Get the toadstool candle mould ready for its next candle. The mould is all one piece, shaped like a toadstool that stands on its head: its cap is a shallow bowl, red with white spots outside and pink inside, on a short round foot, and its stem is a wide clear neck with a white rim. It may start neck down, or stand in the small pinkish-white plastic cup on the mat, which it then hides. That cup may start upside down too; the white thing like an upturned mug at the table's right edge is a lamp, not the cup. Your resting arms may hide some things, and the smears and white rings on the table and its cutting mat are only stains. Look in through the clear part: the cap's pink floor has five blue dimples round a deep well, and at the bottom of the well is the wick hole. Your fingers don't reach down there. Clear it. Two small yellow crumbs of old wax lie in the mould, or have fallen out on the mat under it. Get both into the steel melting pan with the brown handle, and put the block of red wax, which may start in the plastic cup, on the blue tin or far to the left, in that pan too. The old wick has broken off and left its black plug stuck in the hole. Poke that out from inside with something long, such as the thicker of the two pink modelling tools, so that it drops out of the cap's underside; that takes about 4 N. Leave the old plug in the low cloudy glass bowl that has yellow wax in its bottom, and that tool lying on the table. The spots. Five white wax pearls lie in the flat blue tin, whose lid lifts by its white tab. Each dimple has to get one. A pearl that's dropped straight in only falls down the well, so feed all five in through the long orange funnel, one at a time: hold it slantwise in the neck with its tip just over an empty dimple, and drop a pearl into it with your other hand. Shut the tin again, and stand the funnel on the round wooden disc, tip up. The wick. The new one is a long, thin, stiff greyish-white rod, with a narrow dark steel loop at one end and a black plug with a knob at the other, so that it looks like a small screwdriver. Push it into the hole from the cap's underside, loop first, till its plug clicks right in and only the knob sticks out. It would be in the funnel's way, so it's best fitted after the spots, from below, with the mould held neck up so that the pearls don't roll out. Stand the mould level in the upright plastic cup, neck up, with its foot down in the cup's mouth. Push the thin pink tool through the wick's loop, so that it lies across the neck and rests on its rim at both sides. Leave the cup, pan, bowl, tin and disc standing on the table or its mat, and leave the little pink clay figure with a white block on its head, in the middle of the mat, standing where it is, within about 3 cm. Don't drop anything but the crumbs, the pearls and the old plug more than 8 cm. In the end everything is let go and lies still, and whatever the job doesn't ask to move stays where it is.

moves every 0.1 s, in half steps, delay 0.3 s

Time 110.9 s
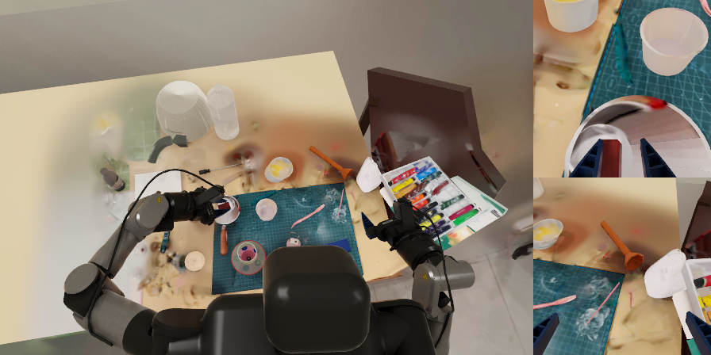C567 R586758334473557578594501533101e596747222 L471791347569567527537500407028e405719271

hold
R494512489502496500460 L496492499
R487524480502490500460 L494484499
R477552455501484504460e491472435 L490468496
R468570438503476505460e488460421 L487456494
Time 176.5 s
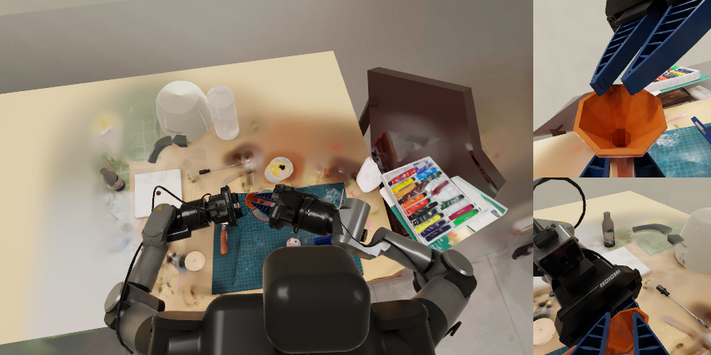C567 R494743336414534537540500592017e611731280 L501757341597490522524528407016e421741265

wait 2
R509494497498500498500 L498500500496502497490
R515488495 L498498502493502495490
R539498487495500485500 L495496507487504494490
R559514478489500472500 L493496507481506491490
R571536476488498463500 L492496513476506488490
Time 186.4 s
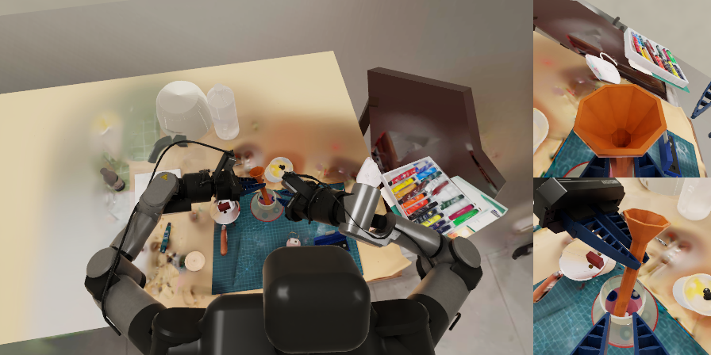C567 R515751339439569539555501584017e613722286 L502757354594527520531451419016e414721282

R590568453486500477500 L516502499501502529490
R588572452486500477500 L513502498502502521490e507474517
R585574454485502479500 L508500499502502513490
R583576454485502479500 L506498499
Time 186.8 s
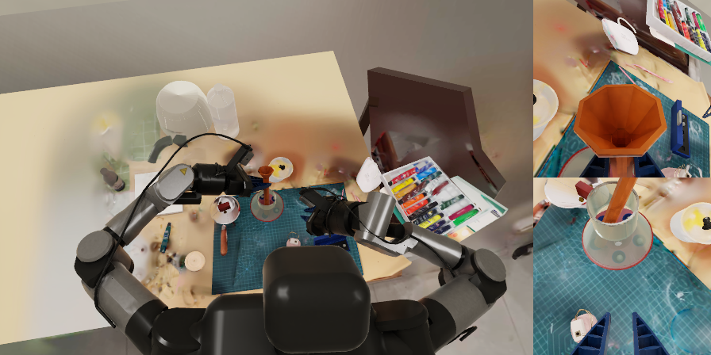C567 R533764329452582531555500584017e623717278 L506758354584551518544456422016e413708288

R581576455485500479500 L504496499
R576576459485500481500
R572574462487502481500
R553554473490502486500
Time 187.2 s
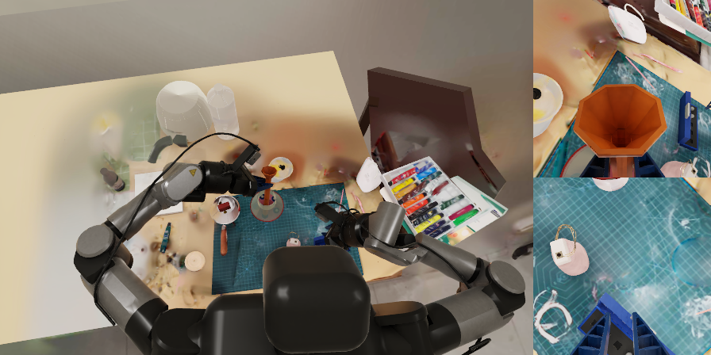C567 R550779320465591523554500584017e629714270 L507759354580558518547460421016e414705290

R534536482494500491500
R517516493
R507506495
R504502501
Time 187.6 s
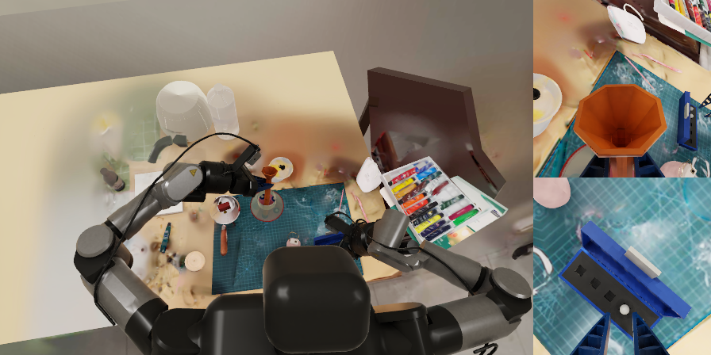C567 R562791314475596515555501584017e631713266 L507758353580558518547460421016e414705291

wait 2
R502508502
R500516502
R493528503
R491536505
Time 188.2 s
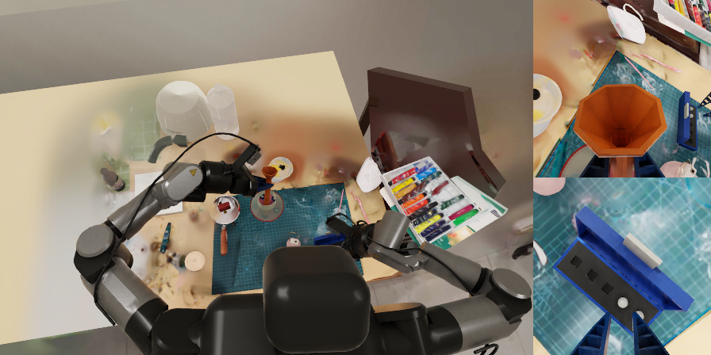C567 R564793313477596515555500584017e630713265 L507758353580558518546460421016e414705291

R494528501
R496516501
R498508502500502500488
R498504500500502500488
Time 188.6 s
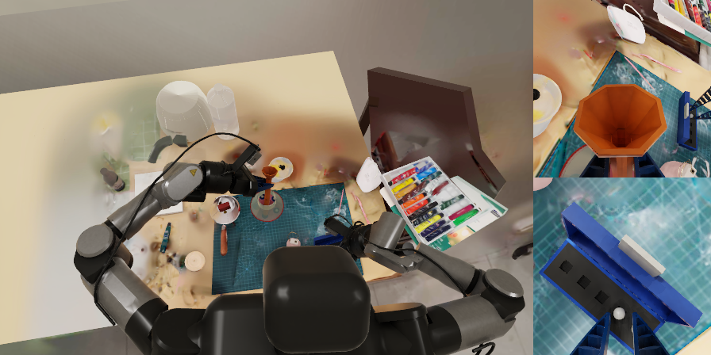C567 R563798314477596515555500584017e629717265 L507758353580558518546460421016e414705291

R498502500500500500495
hold
hold
hold
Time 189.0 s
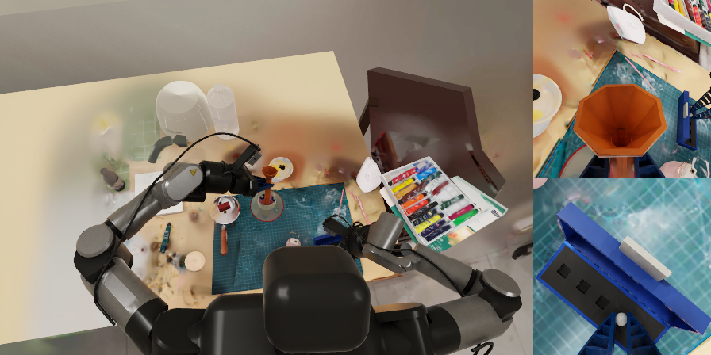C567 R562800314477596515555500583008e628718265 L507758353580558518546460421016e414705291

R498488498
R498476498
R495448507504498503500
R489428514505498505500
R468420533509498516500
R449422550514496525500
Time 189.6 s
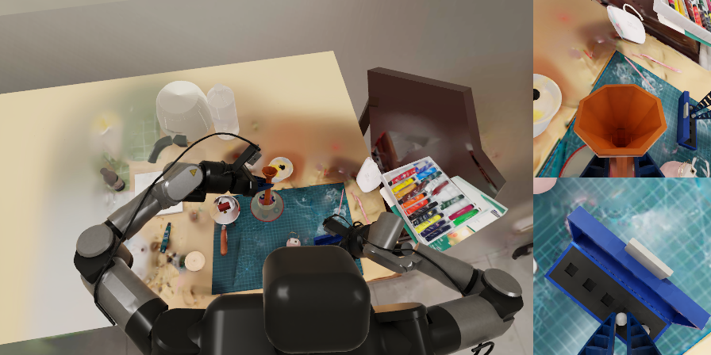C567 R562796314476596515555501584008e629717266 L507758353580558518546460421016e414705291

R439422560518494527500
R432422563519494532500
R427424566520494534500
R430426565518496534500
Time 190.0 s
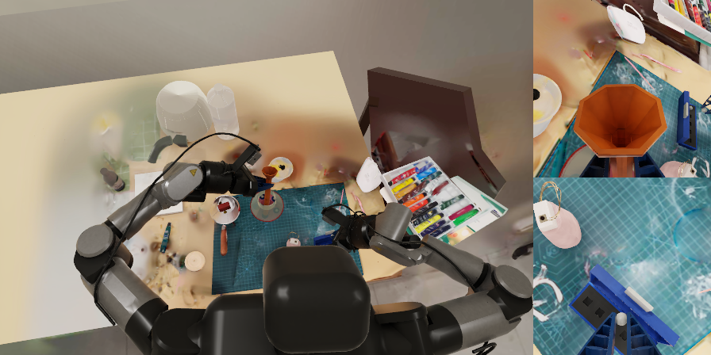C567 R553781320463591520552502585008e630712268 L507758353580558518546460421016e414705291

R428424563518496534500
R428422564518494534500e472540521
R426422564518494534500e465544526
R426422564518496534500
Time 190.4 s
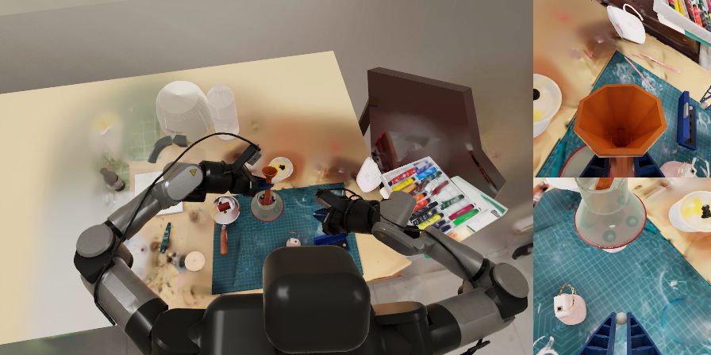C567 R538765333442576530548502588008e628714271 L507758353580558518546460421016e414705291

R428424563516494533500
R428422563516494533500
R435440556515496529500
R441458547512496524500
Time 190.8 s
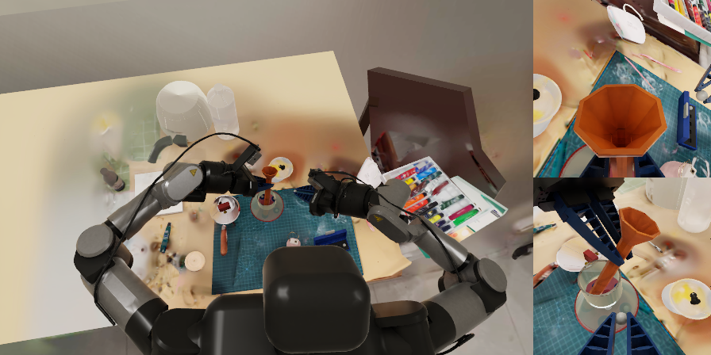C567 R523750346424555535543501590008e622721276 L507758353580558518546460421016e414705291

R454494531505498515500
R466516518501500506500e464530510
R478522508
R487514506
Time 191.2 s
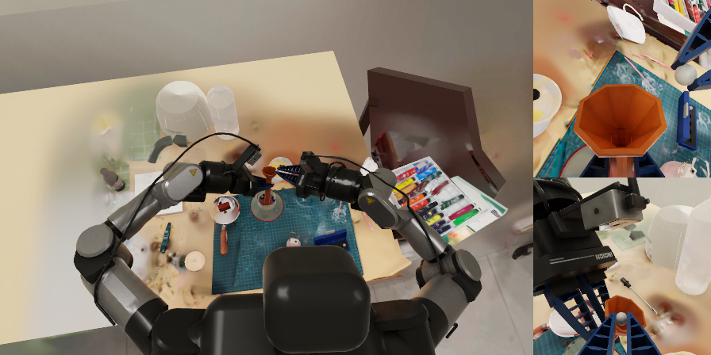C567 R511739357414536537540500592008e613728282 L507758353580558518546460421016e414705291

R495508503
hold
R498500502502500500510
R498500502502500500510
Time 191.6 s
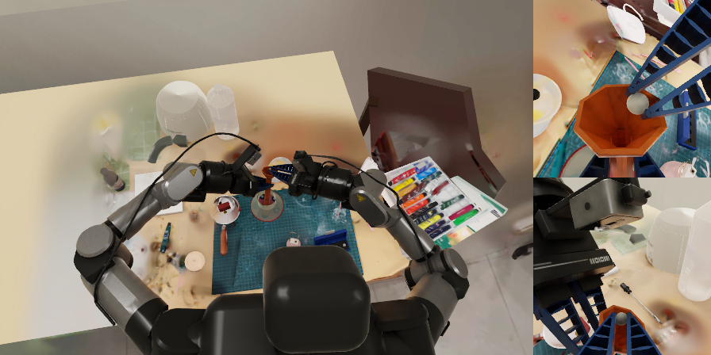C567 R507743359414534537540501592008e608731283 L507758353580558518546460421016e414705291

R500500500500500500507
hold
hold
hold
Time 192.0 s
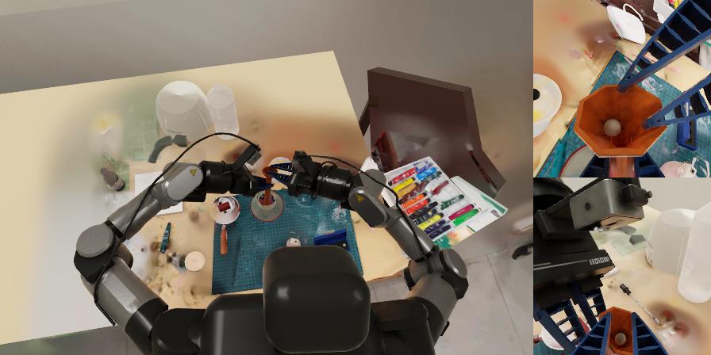C567 R506743359414534537539500592016e608732283 L507758353580558518546460421016e414705291

hold
hold
hold
hold
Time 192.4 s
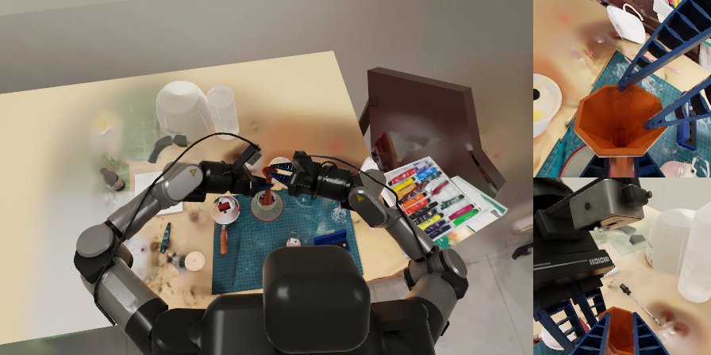C567 R506743359414534537539500592017e608732283 L507758353580558518546460421016e414705291

hold
hold
hold
hold
